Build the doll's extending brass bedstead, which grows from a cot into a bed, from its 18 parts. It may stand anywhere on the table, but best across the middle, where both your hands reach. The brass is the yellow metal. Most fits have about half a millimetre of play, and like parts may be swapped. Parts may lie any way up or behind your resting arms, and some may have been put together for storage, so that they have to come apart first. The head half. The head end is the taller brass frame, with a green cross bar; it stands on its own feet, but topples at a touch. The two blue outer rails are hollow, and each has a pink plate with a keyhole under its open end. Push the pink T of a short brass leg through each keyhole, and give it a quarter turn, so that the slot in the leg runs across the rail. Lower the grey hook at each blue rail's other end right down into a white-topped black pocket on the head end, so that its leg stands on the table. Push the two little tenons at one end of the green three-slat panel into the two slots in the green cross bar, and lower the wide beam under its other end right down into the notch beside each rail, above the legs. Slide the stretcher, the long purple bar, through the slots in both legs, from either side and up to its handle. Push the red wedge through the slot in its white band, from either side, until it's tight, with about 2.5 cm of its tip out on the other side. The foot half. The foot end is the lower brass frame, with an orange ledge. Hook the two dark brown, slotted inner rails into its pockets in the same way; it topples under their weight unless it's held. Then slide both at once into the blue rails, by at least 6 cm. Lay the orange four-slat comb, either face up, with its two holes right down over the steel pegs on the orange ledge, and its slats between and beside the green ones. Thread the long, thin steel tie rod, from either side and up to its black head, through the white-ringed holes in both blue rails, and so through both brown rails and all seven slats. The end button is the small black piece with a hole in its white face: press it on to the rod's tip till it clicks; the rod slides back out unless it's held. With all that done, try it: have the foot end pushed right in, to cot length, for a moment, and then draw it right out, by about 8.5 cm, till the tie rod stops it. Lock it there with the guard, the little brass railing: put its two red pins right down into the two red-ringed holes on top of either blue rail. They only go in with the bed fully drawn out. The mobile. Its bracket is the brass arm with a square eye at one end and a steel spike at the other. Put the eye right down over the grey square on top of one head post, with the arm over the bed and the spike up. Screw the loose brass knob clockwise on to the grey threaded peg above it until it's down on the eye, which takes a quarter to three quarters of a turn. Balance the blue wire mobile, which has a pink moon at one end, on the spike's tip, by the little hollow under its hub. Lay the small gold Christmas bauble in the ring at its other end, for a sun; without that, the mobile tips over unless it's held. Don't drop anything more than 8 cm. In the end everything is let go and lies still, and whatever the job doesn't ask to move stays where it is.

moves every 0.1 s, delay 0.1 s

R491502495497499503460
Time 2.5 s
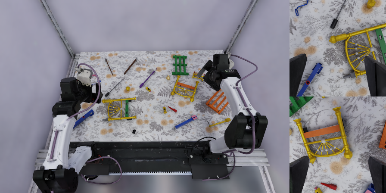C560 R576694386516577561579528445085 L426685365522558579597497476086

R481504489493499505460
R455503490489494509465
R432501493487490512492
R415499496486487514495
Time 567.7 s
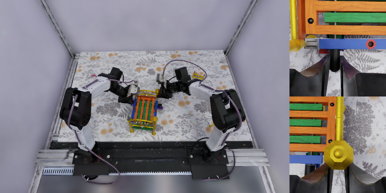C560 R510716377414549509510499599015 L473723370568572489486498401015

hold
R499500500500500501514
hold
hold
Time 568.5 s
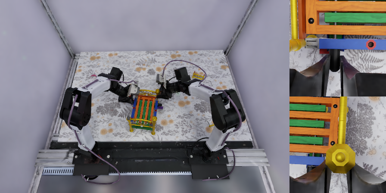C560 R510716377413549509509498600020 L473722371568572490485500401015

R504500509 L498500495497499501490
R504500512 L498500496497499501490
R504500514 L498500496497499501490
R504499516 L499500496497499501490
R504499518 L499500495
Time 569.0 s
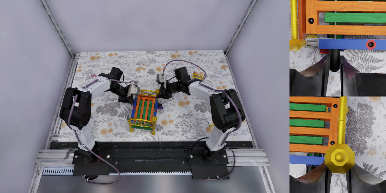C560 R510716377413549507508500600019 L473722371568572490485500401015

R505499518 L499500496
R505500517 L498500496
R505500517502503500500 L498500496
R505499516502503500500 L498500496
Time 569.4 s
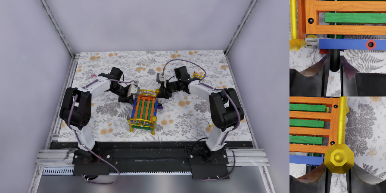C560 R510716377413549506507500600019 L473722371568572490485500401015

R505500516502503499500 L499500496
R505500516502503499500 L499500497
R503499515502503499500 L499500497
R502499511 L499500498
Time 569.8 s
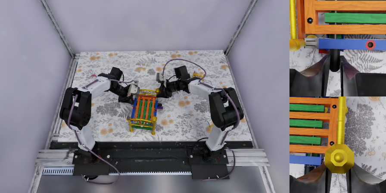C560 R510716379413548507508500600019 L473723371568572490486499401015

R502499508 L499500498
R502499507
R502499507
R502499506
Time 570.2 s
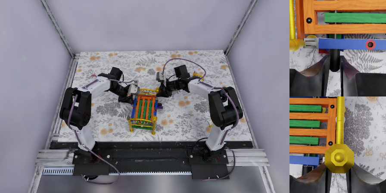C560 R510716379413548506508501600019 L473723371568572490487499401015

R502500506
R502499505
R502499505
R502500505
R502500504
R502500504
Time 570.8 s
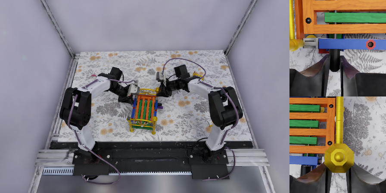C560 R510716380413549507508500600019 L473722371568572490487499401015

R502499503
R502500503
R501500502
R501499502
hold
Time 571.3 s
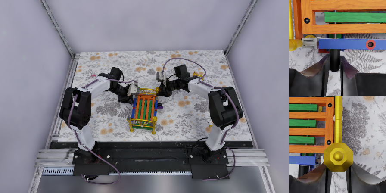C560 R510716381413549509509498600019 L473722371568572490487498401015

hold
R500500496
R500500496
R499500496
R500500497
R500500498
R500500502
R501500506
R501500506
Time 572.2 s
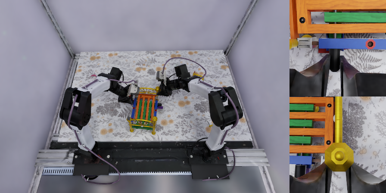C560 R511715383414549510510498599019 L473722371568572489486498401015

R501502506
R501502506
R501503506
R501503508
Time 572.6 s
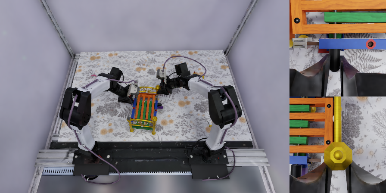C560 R511715384413549509510499599019 L473722371568573489486498401015

R501502510
R501502507
R501503505
R501503502
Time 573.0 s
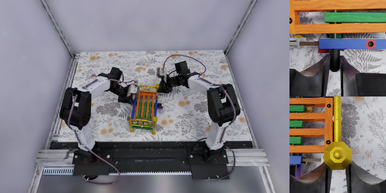C560 R511715386413549510510499599019 L473722371568573489486498401015

R500503500
R500503500
R500503499
R499503499
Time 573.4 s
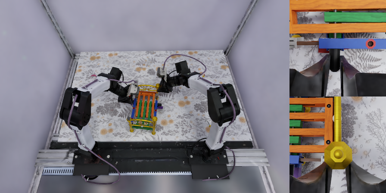C560 R511715387413549510510498599019 L473722371568573489486498401015

R500503499
R500503499
R500503499
R500503499
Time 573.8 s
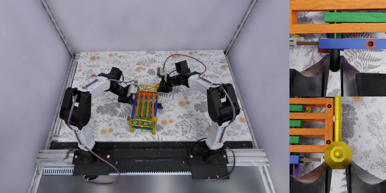C560 R511715387413548509509498600019 L473722371568573489486498401015

R500503499
R500503499
R500503499
R500502499
R500502499
R500502499
R500502499
R500502499
R500502499
R500502499
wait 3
R500502500
R501502501
R502502505
R502502509
R501501508
R502501511
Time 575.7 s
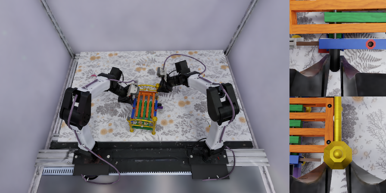C560 R511716387413549507509501600019 L473722371568573489487498401015

R503499513
R504497515
R504495517503500500500
R505495519505500501500
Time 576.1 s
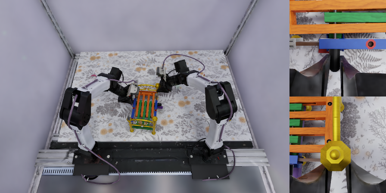C560 R511717388413550505508504600019 L473722371568573490487498401015

R505494519505501501500
R505494517506501501500
R505493516507501501500
R505493516507501500500
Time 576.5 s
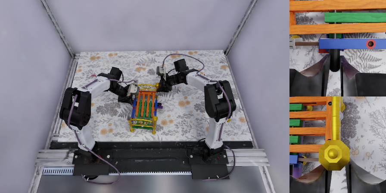C560 R511717388413549504507506600019 L473722371568573490487498401015

R505493516507501500500
R505493516507501500500
R505493516507502501500
R504493514507502501500
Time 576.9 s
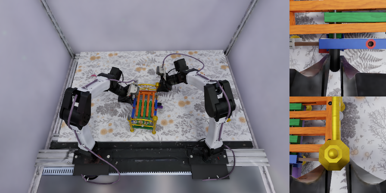C560 R512717391413550506508503600019 L473722371568573490487498401015

R502494507504501501500
R496495497
R493496490497497502500
R493496489497497502500
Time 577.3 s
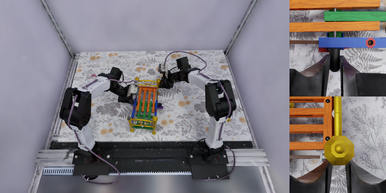C560 R514717395414550512512496599019 L473722371568573490486499401015

R494497490497497502500
R495497491497498502500
R496496491497498502500
R496497492497498502500
R496497492497498501500
R497497494
R499498496
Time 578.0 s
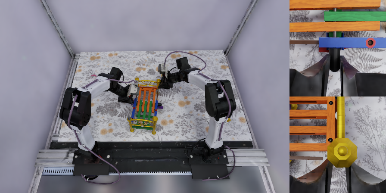C560 R513716394414549510510498599019 L473722371568573490486499401015

R499498497
R500499498
R500499498
R500499498
hold
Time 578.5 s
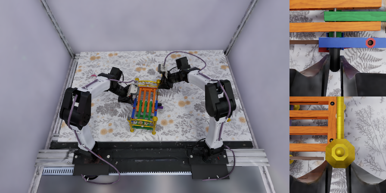C560 R513716393413549509510499600019 L473722371568573490486499401015

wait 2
R500499501
R500499502 L501500500
R501499506
R501499510
R502499513 L502500500
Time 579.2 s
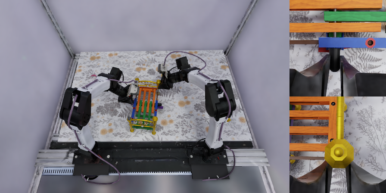C560 R513715393413549508509500600019 L473722371568573489486498401015

R503503515 L502500500
R504509513 L502500500
R503511515
R503510516 L502500500
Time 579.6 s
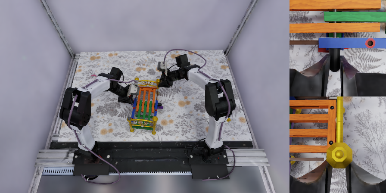C560 R512713395413549507509501600019 L473722371568573489487498401015

R503510517
R503510518
R504510518
R504510519503501500500
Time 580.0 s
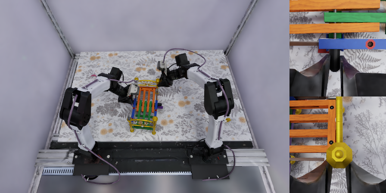C560 R512713395413549505508503600019 L473722371568573489487497401015

R504510519504501500500
R505510519505502500500
R505510519505502500500
R504510519505502500500
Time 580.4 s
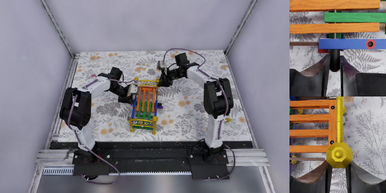C560 R512713395413549504507504600019 L473722371568573489487497401015

R505510519505502500500
R504509519506502500500
R504509518506502499500
R504507515506502498500
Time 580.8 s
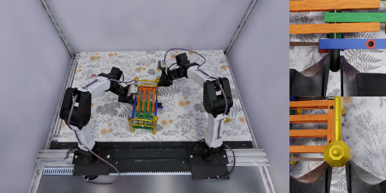C560 R512714396412547504507505600019 L473722371568573490488498401015

R503505512505503497500
R503505511505503497500
R503504509504502497500 L500500497
R503504507503502497500 L500500496
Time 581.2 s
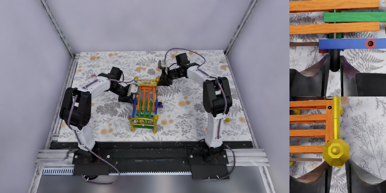C560 R512714398411546505507502600020 L473722372568573492488500401015

R503504504502502497500 L500500495
R503504504502502497500 L500500495
R503503504501502497500 L500500495
R503504503501502497500 L500500495
R503504503501502497500 L500500495
R503503503501502497500 L500501495
R503504503501502497500 L500500495
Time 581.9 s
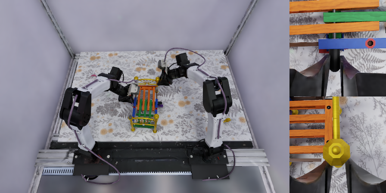C560 R512714399411546506507501600020 L473722372568573492487500401015

R503504503501502497500 L500500495
R503504503501502497500 L500500495
R503503503501502497500 L500500495
R502504502501501497500 L500500496
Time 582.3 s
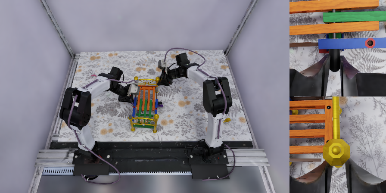C560 R512714399411546506507501600020 L473722372568573491487500401015

R501504500501501497500 L500500496
R501504498501501497500 L500500496
R501504495501501497500 L500500497
R500504493501501497516 L500500497
R501504491501501497516 L500500497
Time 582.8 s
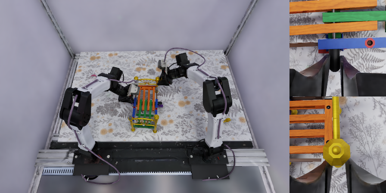C560 R512714399412546507507499600024 L473722372568573491487500401015

R501504489500501498512 L500500498
R500502483496500499500
R506500483495500499500
R512497483495500498500
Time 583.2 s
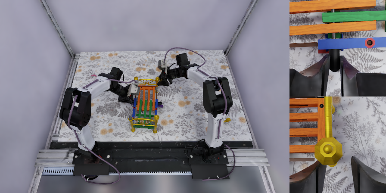C560 R512715401412547510509495600036 L473722371568573490487499401015

R518494482495500498500
R522491481495500498500
R526489481494500499500
R524487480493501499500 L499500502
